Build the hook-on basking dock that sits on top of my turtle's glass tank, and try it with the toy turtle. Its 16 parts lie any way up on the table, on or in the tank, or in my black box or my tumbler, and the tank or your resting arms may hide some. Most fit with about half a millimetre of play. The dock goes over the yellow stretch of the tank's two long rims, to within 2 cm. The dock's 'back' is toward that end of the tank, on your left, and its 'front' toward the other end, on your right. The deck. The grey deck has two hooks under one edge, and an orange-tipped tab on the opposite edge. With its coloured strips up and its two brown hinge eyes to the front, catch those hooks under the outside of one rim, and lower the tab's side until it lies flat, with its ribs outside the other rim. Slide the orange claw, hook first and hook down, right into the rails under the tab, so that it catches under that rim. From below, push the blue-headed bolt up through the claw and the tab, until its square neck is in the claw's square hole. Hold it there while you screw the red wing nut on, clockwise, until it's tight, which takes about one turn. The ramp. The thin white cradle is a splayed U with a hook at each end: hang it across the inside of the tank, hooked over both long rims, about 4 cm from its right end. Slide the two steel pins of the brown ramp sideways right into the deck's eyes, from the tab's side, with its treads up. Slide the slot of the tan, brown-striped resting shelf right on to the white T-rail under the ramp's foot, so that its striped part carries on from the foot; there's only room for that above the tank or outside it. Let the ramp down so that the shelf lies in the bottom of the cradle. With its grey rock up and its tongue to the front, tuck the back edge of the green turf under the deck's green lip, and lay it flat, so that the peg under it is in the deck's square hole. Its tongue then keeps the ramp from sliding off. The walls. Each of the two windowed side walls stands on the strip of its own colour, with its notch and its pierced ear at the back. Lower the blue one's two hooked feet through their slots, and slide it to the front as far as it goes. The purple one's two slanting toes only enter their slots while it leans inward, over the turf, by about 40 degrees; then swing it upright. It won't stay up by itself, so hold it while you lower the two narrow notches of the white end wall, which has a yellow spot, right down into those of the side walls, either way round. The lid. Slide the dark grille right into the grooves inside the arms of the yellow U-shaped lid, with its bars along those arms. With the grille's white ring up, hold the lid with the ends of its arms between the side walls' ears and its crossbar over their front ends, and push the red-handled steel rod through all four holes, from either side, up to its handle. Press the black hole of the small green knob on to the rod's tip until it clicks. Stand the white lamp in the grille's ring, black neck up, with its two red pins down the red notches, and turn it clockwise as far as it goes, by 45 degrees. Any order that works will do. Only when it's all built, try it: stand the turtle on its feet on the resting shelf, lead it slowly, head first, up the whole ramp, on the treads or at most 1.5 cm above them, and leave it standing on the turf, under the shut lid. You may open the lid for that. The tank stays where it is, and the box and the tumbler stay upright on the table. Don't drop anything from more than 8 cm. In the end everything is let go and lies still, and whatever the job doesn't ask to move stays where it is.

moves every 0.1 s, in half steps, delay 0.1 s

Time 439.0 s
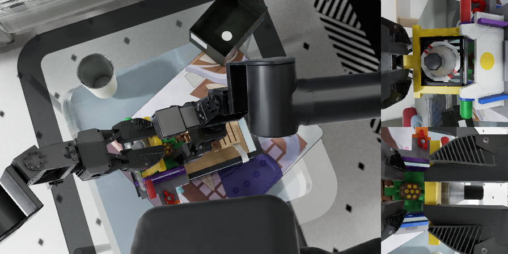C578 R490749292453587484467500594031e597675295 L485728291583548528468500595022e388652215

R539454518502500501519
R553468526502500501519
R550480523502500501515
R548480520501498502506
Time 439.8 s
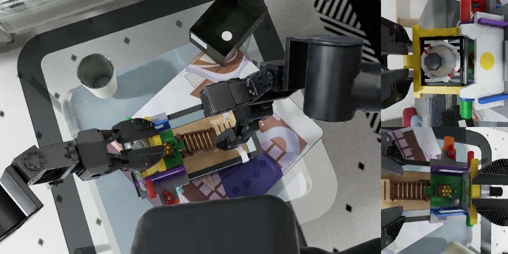C578 R512740300453587484467500594050e617661288 L486729291581551528467500595022e388651216

R551482525e541474468 L515512504493502525490
R549484518 L513514504493502525490
R556480521 L515516506492500527490
R553484524 L513514506493500525490
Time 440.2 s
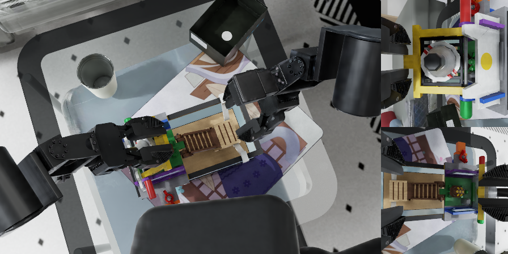C578 R524736304453587484466500594050e625655283 L489732292570567524467500595021e391647226

R525492516 L515518504492502529490
R503496505 L517522505490502535490
R497496503 L517526505487502536490
R497496503 L517526507487502536490
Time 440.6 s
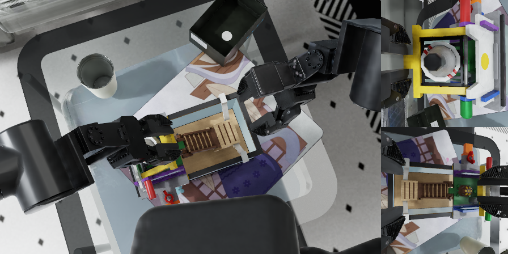C578 R527736305453587484467499594050e628652280 L493737293553583518468500595021e399643242

R497498503 L515528506489502536490e582472599
R497498503 L515528504489500536490e591474593
R497498503 L512528503487500536490
R497498503 L510526503489502532490
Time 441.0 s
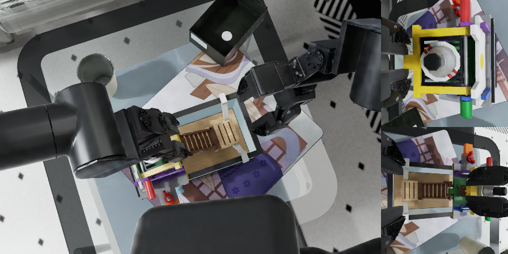C578 R527736305453587484467499594050e628652280 L495743294529595510467500595022e415639259

R497498503 L508518502494502521490
R497498503 L507512504495500517490
L505512504495500517490
L506508502497502510490
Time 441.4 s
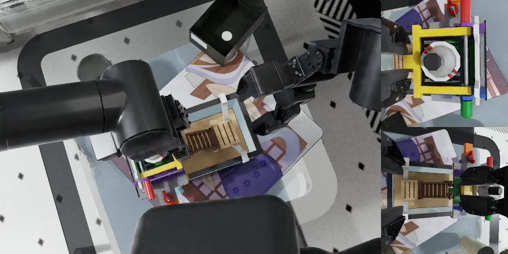C578 R527735306453587484467499594050e628652280 L496746294514599505468499595022e428639268

L504508501497500510490
L503512503496500513490e537520515
L506514500494500513490e544524515
L508512502494500513490
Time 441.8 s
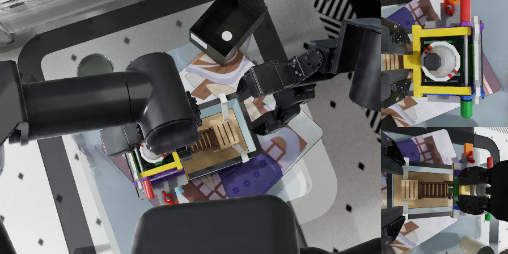C578 R527735306453587484467499594050e628652280 L495749294505600502468500595022e435641271

L508506502498500508490
L506502500
L504500501
L504500501
